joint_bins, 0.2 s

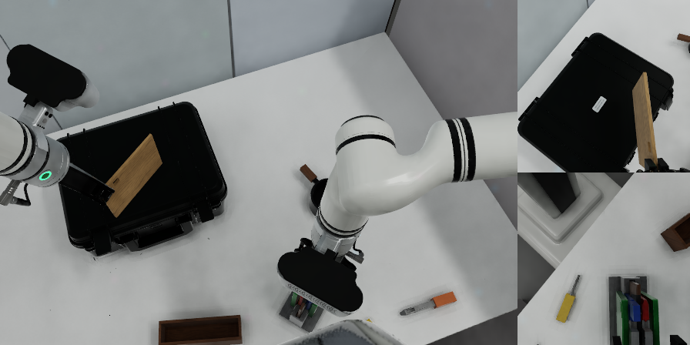R joints 48 83 -143 -97 -115 -75 119, 258 -153 131, -1 2 -100, 78 63 0, 51. L joints -66 -81 122 68 -77 -76 9, 441 115 256, 17 -22 -96, -79 -61 0, 5. Camera 90 12 841, 45 -17 -88, -35 -94 0

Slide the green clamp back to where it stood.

124 109 144 144 162 130 86 90 128 128 128 128 128 128 128 0
